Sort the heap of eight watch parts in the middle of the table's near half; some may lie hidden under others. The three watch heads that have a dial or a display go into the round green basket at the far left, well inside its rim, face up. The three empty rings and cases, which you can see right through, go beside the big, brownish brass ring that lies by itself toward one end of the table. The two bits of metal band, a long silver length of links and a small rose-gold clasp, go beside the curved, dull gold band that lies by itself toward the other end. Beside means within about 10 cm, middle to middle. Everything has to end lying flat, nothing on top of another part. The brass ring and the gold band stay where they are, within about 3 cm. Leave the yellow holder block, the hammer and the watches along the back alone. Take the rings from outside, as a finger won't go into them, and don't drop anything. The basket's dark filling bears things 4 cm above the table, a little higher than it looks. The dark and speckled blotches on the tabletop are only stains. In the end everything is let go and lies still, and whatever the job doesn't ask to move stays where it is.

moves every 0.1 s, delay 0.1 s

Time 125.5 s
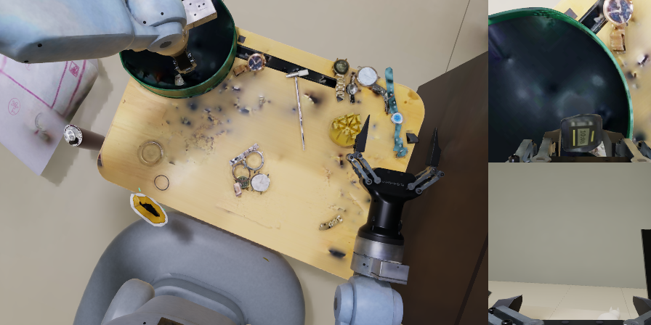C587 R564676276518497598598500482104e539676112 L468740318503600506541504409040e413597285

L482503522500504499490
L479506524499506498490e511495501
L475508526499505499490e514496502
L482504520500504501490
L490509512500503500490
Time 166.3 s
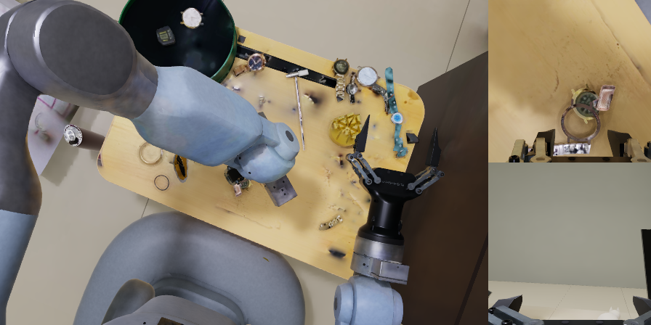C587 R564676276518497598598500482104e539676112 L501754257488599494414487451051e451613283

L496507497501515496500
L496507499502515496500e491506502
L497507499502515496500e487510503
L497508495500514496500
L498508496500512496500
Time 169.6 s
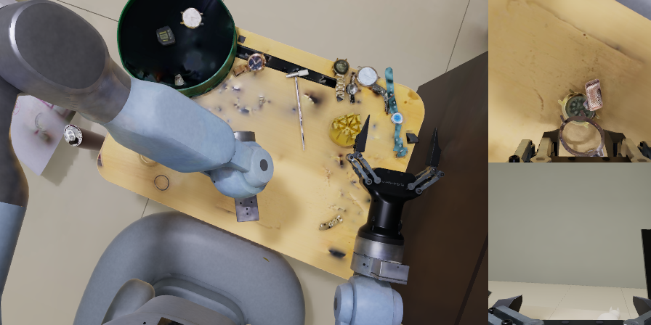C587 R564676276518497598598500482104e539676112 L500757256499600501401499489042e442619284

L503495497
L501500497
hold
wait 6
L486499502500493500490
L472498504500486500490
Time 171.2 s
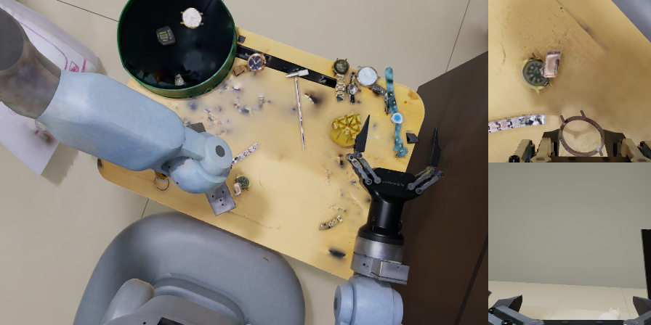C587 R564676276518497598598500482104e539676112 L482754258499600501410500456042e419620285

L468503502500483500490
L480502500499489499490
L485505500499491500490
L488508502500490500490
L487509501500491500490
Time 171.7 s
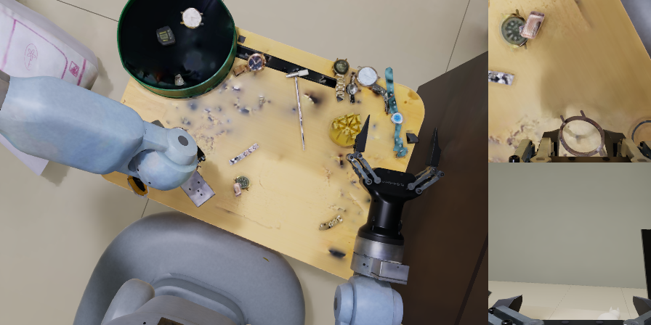C587 R564676276518497598598500482104e539676112 L470756259500600500424500435042e404623282

L487507505501493501490
L490505504500495501490
L494505504
L498507503
L498508502500499500490
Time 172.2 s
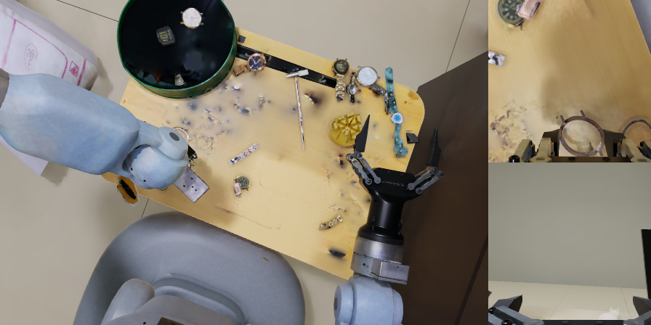C587 R564676276518497598598500482104e539676112 L466759260499600500430499429042e405621282

L498508501e510498503
L498508501500499500490e513496504
L498504503
L498502503
L499500503
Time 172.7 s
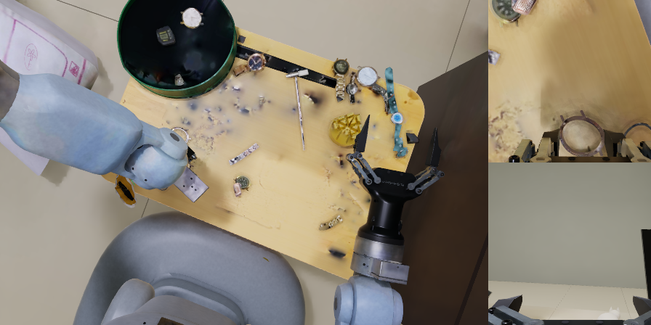C587 R564676276518497598598500482104e539676112 L466762259500600499431499428042e408621283

L499500502
L500500502
hold
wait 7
L499500500500500500514
L499500500500500500511
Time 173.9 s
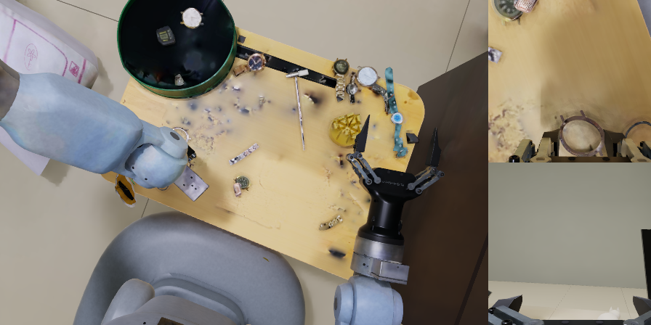C587 R564676276518497598598500482104e539676112 L466762260500600500431499428042e408621283

L500500500500500500508
hold
hold
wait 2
L500493500
L500486500
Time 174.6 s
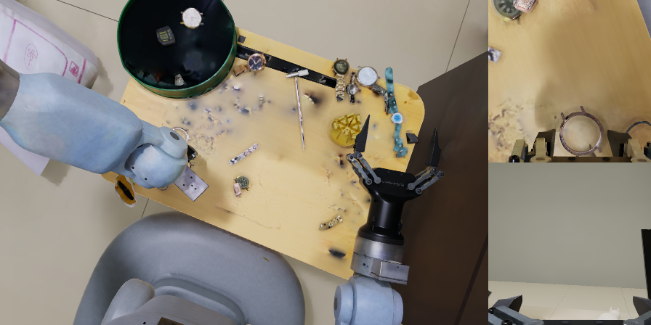C587 R564676276518497598598500482104e539676112 L466762260499600500431499428051e408621283

L499479500
L499476499e503475504
L500485499e506482503
L501495501
hold
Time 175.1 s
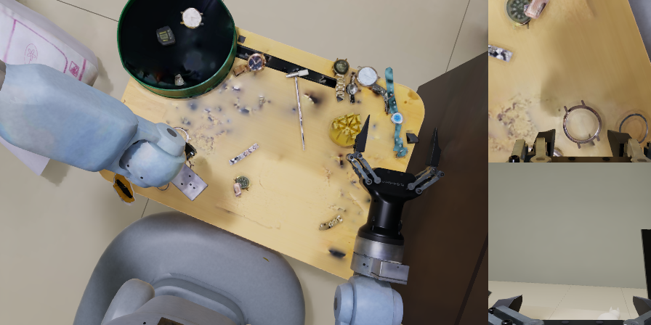C587 R564676276518497598598500482104e539676112 L466754260500600500431500428051e408613284

hold
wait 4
L513500493500506500474
L526500488500512500474
L533500487500515500482
L534500489501516500495e553492504
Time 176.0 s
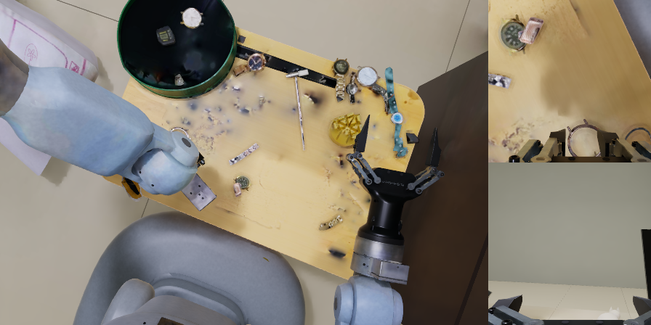C587 R564676276518497598598500482104e539676112 L471754257499600500425499434031e415613285

L524500494501510499500e542489502
L522501496501510500500
L524502494501513501500
L524500494501510500500
L519500496500508500500
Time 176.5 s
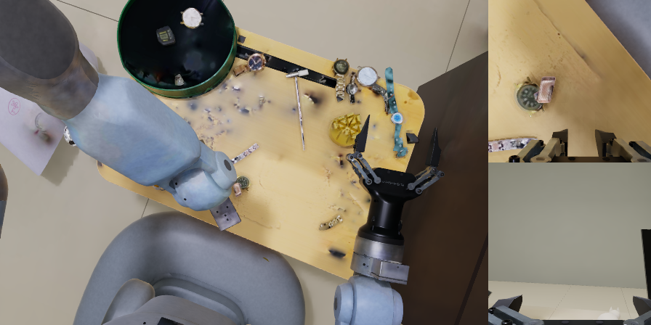C587 R564676276518497598598500482104e539676112 L485754251499600500411499454026e437611286

L519501496500508500500
L518501497501507499500
L515500498501506499500
L509500498500503500500
L508500499500502500500e501505499
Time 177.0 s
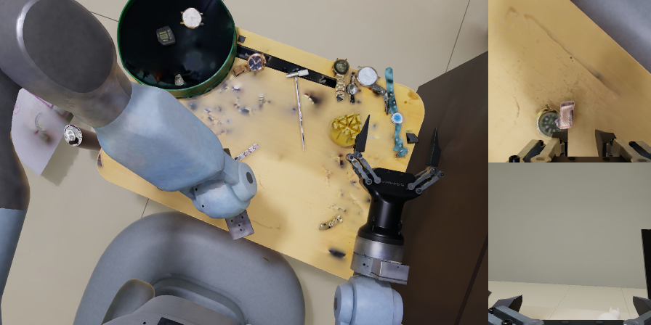C587 R564676276518497598598500482104e539676112 L493755248500600500405500467026e447611284

L509500500500503500500e499507500
L509500498500503500500
L509500498500502500500
L509500497500503499500
L508500498e498507500
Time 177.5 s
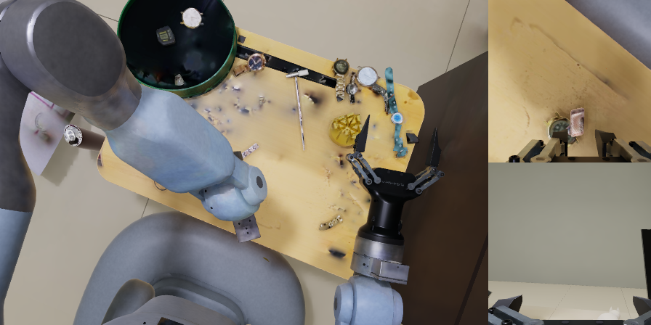C587 R564676276518497598598500482104e539676112 L497755247499600500404499473026e449612284

L504500499e496507500
L502501500
L501500502
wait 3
L501505502500500500500
L500509502
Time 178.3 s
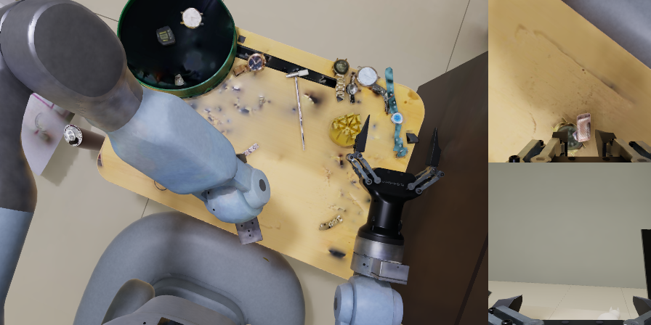C587 R564676276518497598598500482104e539676112 L499755246500600500403500474026e449614283

L499510501
L500509500e494514500
L500506500e491514500
L500506499
L501507500
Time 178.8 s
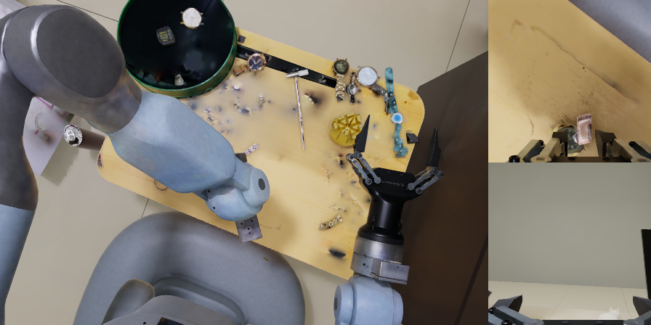C587 R564676276518497598598500482104e539676112 L499759247500600500403500475026e447619283

L501507500
L501505500
L500503499e493509500
L500501500e493508500
hold
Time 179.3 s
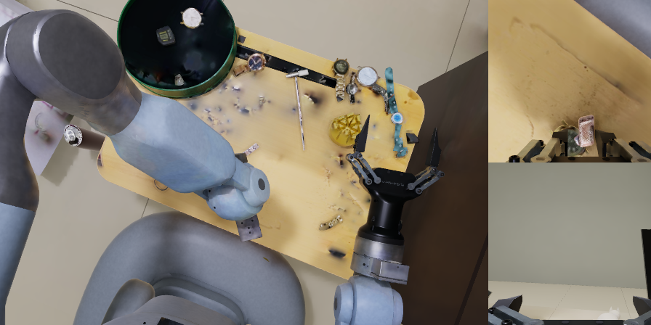C587 R564676276518497598598500482104e539676112 L499761247500600501403500475026e446621283

hold
hold
hold
L500500500500500500479
L500501500500500500479
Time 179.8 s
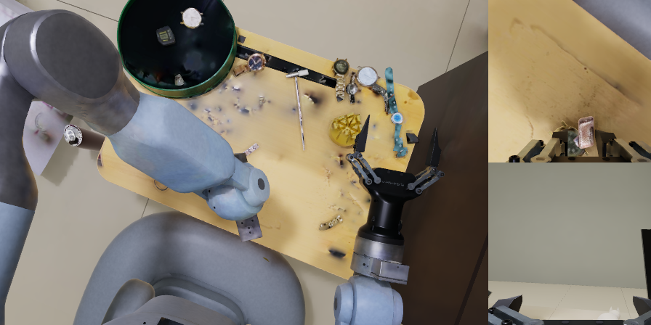C587 R564676276518497598598500482104e539676112 L499761247500600500403500475026e445622283

L500500500500500500486
L500500500500500500490
L500500500500500500490
L500500500500500500490
L500495500
L500489500
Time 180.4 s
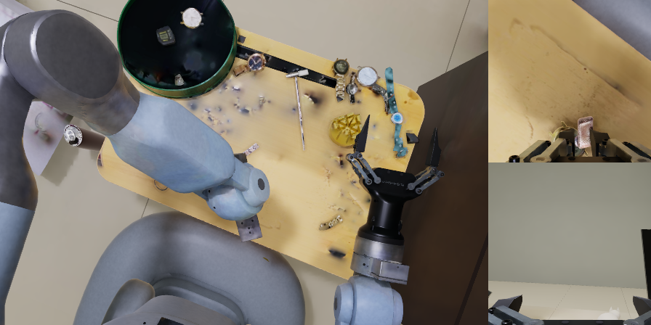C587 R564676276518497598598500482104e539676112 L499761246500600500403500475016e445622283

L501482501
L501479501
L501487500e492496502
L501495500e494503501
L500500498
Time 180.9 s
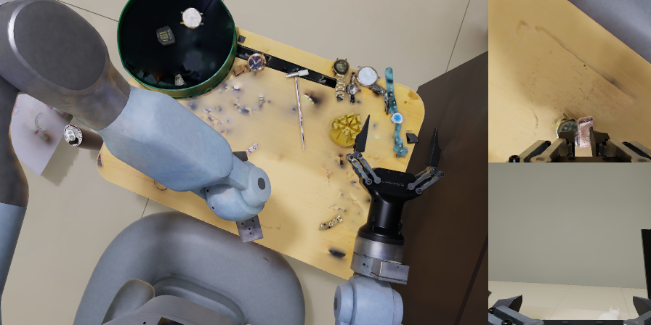C587 R564676276518497598598500482104e539676112 L499754247500600501403500475016e443618284

hold
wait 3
L513499491
L525498484499500498490
L533498480498501496490
L532500482499500497490
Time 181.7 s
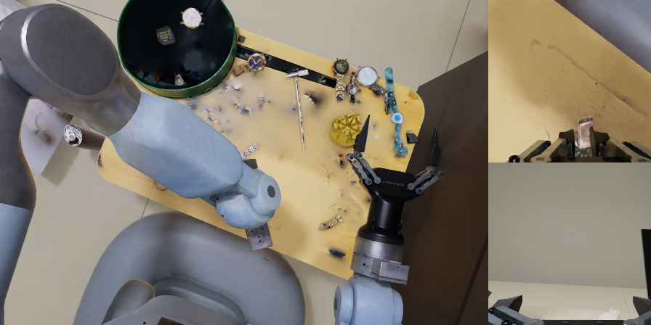C587 R564676276518497598598500482104e539676112 L505754242501600499403501475016e446621283

L531500483499500497490e510520493
L531500483499500497490e507523493
L530502481498499497490
L531502481499500496490
L529503483499500497490
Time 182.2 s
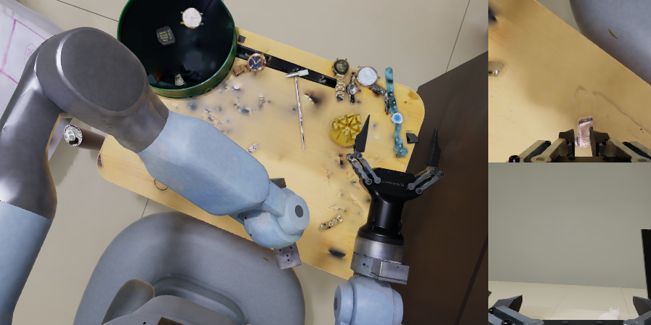C587 R564676276518497598598500482104e539676112 L520754233507600497403506475016e452629279

L527504484499500497490e509521489
L524504488e505523490
L513504491
L511506494499499499490
L509508496499500498490
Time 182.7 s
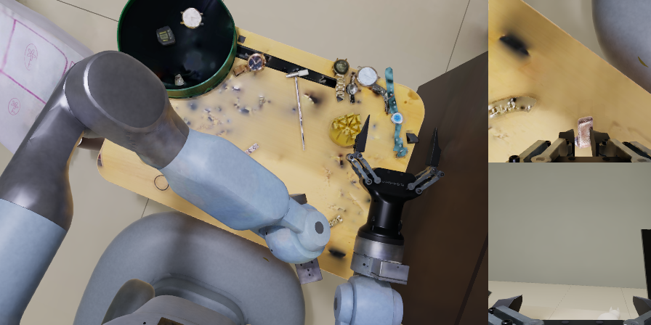C587 R564676276518497598598500482104e539676112 L530755227510599496404509475016e457637275

L509508494e497517493
L508507495e496518493
L505506495
L503506499
L502507499
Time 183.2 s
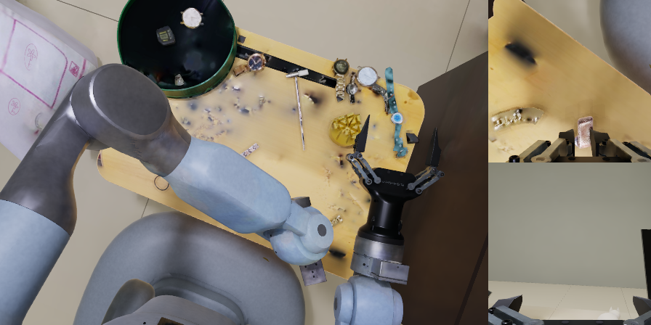C587 R564676276518497598598500482104e539676112 L534759225512599495404510475016e456644272

L502508499e493515494
L501508500e490518494
L500505498
hold
hold
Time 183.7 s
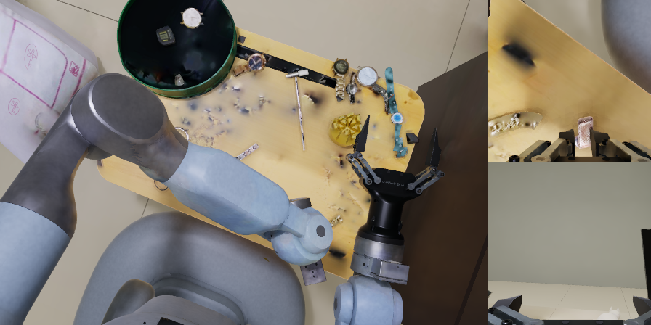C587 R564676276518497598598500482104e539676112 L534762225512599495404511475016e454649270

hold
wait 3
L500500500500500499514
L500500499500500499511
L500500499500500500508
hold
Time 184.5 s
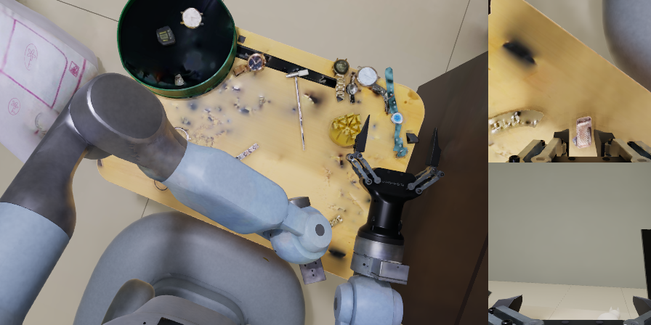C587 R564676276518497598598500482104e539676112 L534762225512599495404511475024e454649270

hold
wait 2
L499493500
L498487501
L498479501
L497476502e487499505
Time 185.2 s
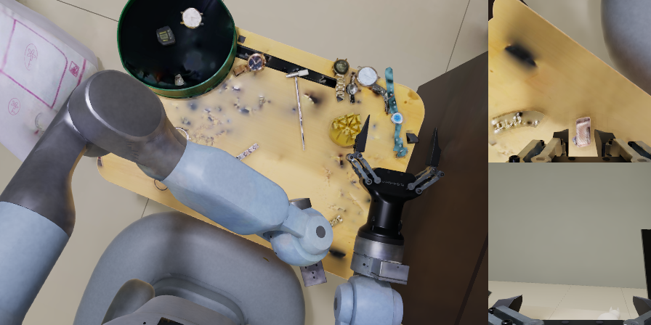C587 R564676276518497598598500482104e539676112 L534759225512599495404511475025e454648271

L499484501e488504502
L500495497
L499500498
hold
hold
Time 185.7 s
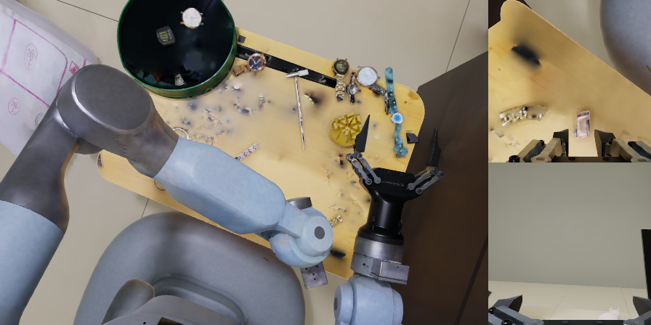C587 R564676276518497598598500482104e539676112 L534754225512599495404511475025e451648272

L489500508498493498516
L478501516497486497516
L470502520498483500511
L472500517498483503500e432574447
L469502513496479505500e444568438
